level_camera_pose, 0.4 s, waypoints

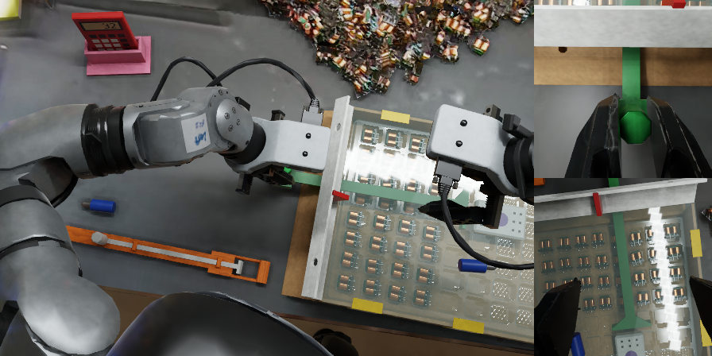R 182 582 144, -48 87 13, 28 2 96, 78. L 29 670 166, 51 85 -10, -18 0 -98, 18. Camera 724, 0 97 23, 100 0 0
R545646286452587513528502596078 L507667292551585490482500402018

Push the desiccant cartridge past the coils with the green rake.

R545646286452587513528502596080 L479667297552585490481500402000
